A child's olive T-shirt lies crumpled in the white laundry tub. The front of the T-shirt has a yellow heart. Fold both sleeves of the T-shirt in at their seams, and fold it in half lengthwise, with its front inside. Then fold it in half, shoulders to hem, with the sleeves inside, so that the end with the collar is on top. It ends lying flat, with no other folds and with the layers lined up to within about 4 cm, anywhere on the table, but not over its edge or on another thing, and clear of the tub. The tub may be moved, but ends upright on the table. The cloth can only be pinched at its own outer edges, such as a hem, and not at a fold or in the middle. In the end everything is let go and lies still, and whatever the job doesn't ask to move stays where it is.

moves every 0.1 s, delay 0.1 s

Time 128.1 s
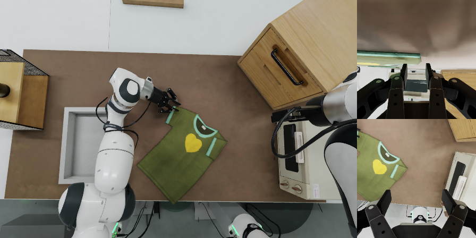C583 R588628269496600498600504506088e600583154 L509717295579553470533503594024e443638205

L501505503504498500484
L501505503504498500488
L501505503504498500488
L501504502503498500488
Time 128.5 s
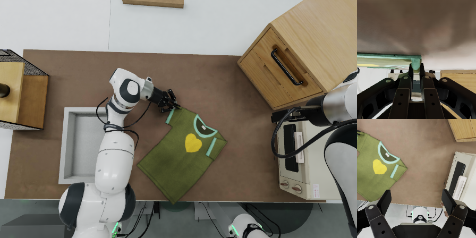C583 R588628269496600498600504506088e600583154 L509718296580553471533502595012e444638205

hold
hold
hold
hold
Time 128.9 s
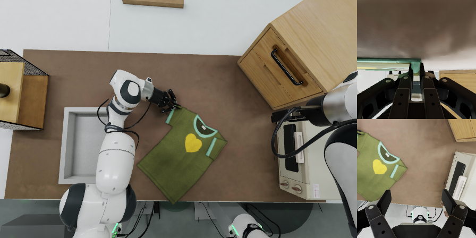C583 R588628269496600498600504506088e600583154 L509718296580553473532500595012e444638204

hold
hold
hold
hold
